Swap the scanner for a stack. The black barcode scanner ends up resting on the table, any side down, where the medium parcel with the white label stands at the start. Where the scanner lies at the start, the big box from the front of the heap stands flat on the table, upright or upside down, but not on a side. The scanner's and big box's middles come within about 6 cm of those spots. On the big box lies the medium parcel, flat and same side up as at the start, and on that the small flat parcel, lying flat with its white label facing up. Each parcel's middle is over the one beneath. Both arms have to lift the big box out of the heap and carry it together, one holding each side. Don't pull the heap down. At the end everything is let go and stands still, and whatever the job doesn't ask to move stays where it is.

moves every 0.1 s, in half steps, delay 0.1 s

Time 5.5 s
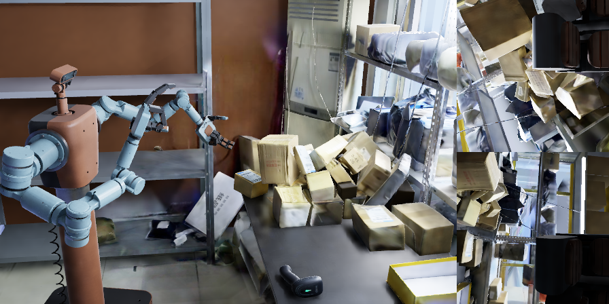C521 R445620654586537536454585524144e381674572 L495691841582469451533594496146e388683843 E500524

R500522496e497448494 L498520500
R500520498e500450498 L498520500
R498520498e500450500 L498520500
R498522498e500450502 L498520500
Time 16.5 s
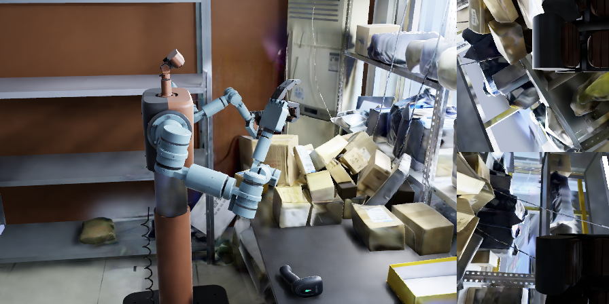C521 R558622684574536557449585511144e519657589 L559692878591469473533594505146e450674851 E500550

B519500506
B519500506
B519500506
B519500507
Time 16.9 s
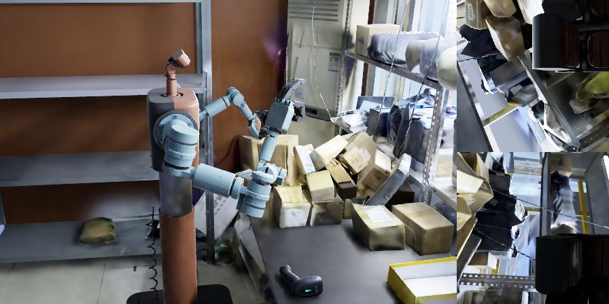C521 R564622686573536558449585511144e525657591 L562692880592469475533594505146e454674852 E500550

B518500507
B518501507
B518501506
B519501506
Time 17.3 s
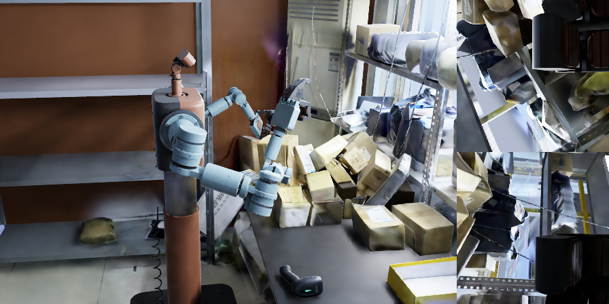C521 R569622689572536559449585510144e531657593 L564692883592469476533594506146e457674853 E500550

B519500507
B519500506
B519500506
B514500505
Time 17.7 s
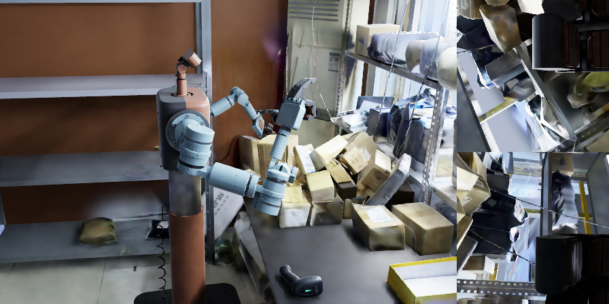C521 R574622691572536560449585509144e537657594 L567692885592469477533594506146e460674854 E500550

B509500503
hold
hold
hold
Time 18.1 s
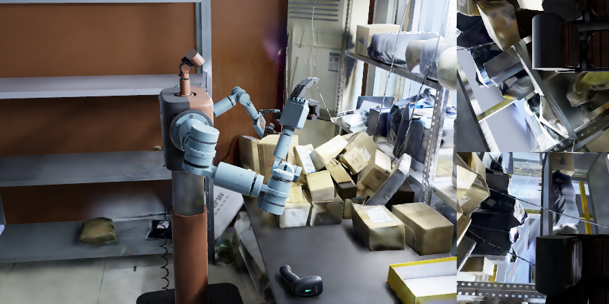C521 R577622692571536560449585509144e541657595 L569692886592469477533594506146e461674854 E500550

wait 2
R503504495e499502496
R510520484499502504500e493514484
R521542468498506508500e484528472
R529564451496508511500e474540458
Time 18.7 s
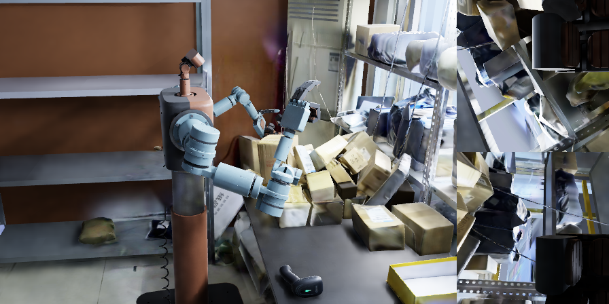C521 R578626690571538559447585509144e539659593 L569692886592469478533594506146e461674854 E500550

R532586435493510515500e463546445
R531606423492512517500e450550436
R527622412488512518500e438550429
R517636401482514519500e427544423
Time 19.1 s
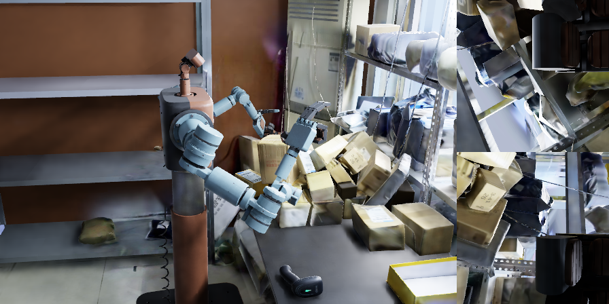C521 R584645676570549552439579508145e530669581 L568692886592469478533594506146e461674854 E500550

R505646391477514520500e415534418
R490650385474512523500e410520417
R473652381470512524500e407502418
R457648380466508523500e406486422
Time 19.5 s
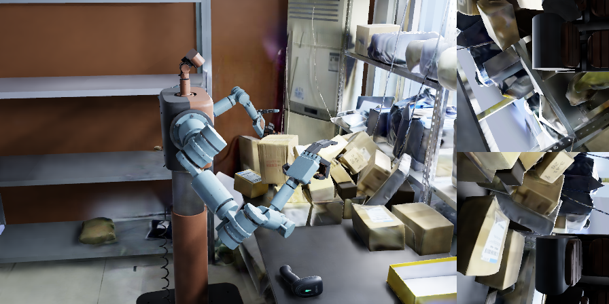C521 R583677653565567536428569501145e513675564 L568692886592469478533594506146e461674854 E500550

R444640379464504525500e410470427
R433628383462502524500e418456435
R426614388462498524500e430446446
R423598395464496525500e442438455
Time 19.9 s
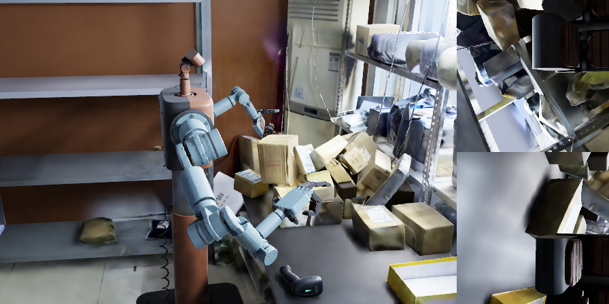C521 R570706628551585514416553486145e494668549 L568692886592469478533594506146e461674854 E500550

R423582403464494523500e455436464
R427568414469492522500e467438472
R436552427473492519500e478446479
R447538441476494515500e485454486
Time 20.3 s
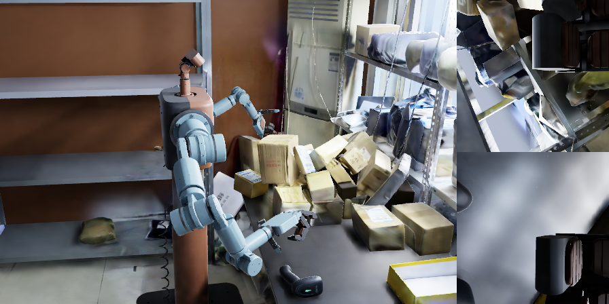C521 R554723608536593494410533470145e485656541 L568692886592469478533594506146e461674854 E500550

R462526459483496511500e492466490
R476514476492496507500e497482495
R492504490e498492498
hold
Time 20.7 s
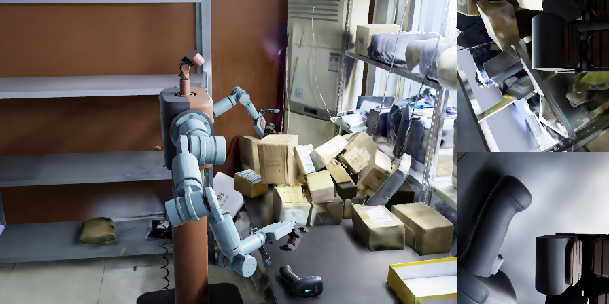C521 R547728600529595486409523464145e483649539 L569692886592469478533594506146e461674854 E500550

hold
hold
hold
R503502488496500501473
R505506478493500505473
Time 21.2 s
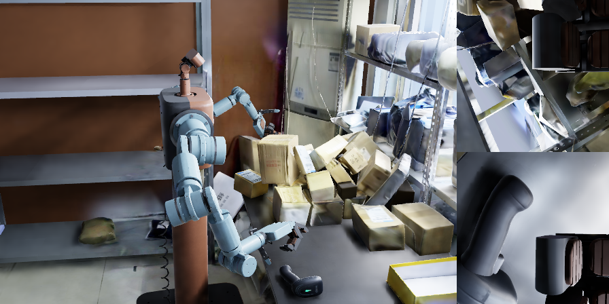C521 R547728599529594485409522464132e483649539 L569692886592469478533594506146e461674854 E500550

R505506475492498507500
R506506473493498505500
R505506475493498505500
R504506474491498504474
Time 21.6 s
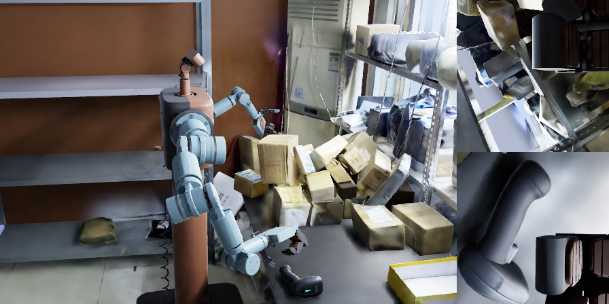C521 R547730594525595481409516462115e483646539 L569692886592469478533594506146e461674854 E500550

R506506473491500504474
R505508475493500505500
R505506475493498505500
R505506478493498505500
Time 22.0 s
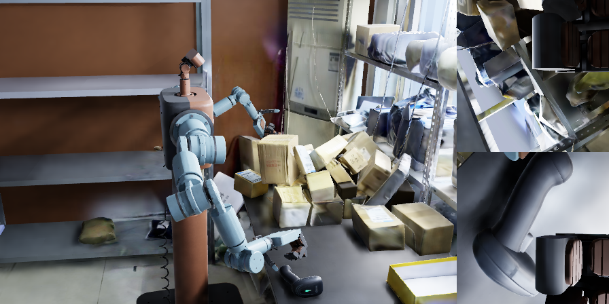C521 R548732589522594475409510461087e484643539 L569692886592469478533594506146e461674854 E500550

R505510478493498503486
R505514478495498503486
R507516479493500503500
R503512486
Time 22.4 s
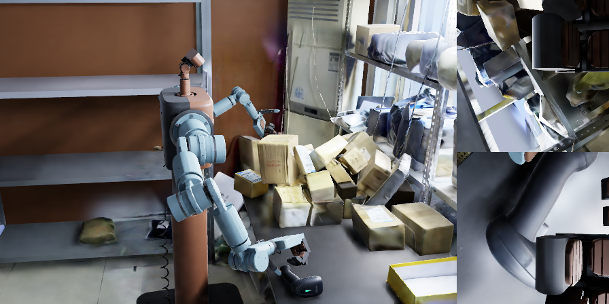C521 R549734583519594471409506459073e484643539 L569692886592469478533594506146e461674854 E500550

R501514494498500502500
R501524496
R501526496
R500526498
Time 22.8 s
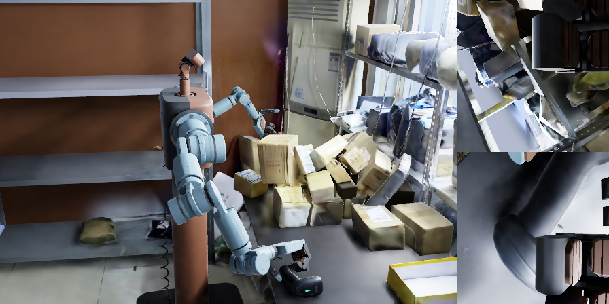C521 R550739581518593468409504459073e484646539 L569692886592469478533594506146e461674854 E500550

R502524500
R502516502
R500506502500500500487
R500502500500498502487
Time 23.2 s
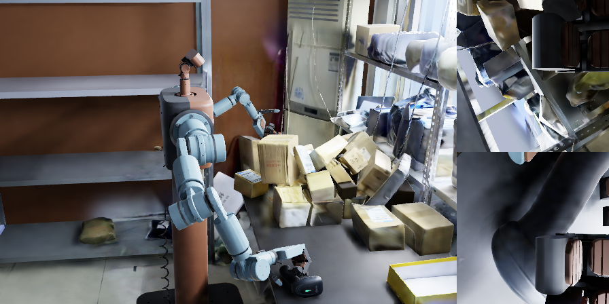C521 R550742582519593469409505459069e485650540 L569692886592469478533594506146e461674854 E500550

hold
hold
hold
hold
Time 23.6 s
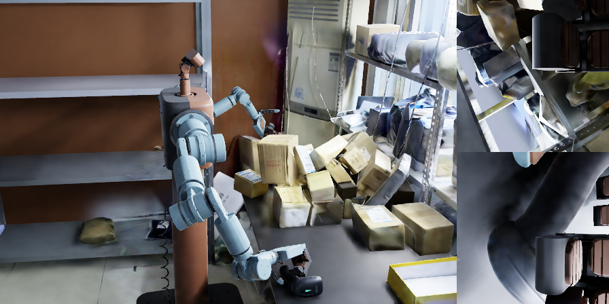C521 R551742582519593469409504458061e485650540 L569692886592469478533594506146e461674854 E500550

hold
R498500500500500500460
R500500500500500500460
R500500500500500500476
R500498500500500500475
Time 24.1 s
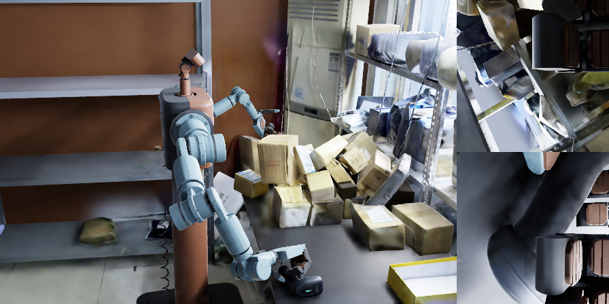C521 R550743582519593469409504458031e485650540 L569692886592469478533594506146e461674854 E500550

R500498500500500500475
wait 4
R500488500
R500476500
R500472500
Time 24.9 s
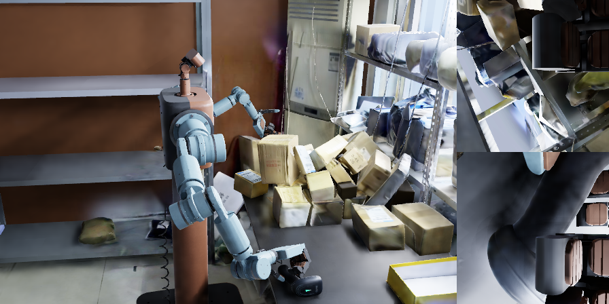C521 R550741582518593469409503458031e485649540 L569692886592469478533594506146e461674854 E500550

R500472500
R500482498
R500482498501502494490
R500474500502504490490
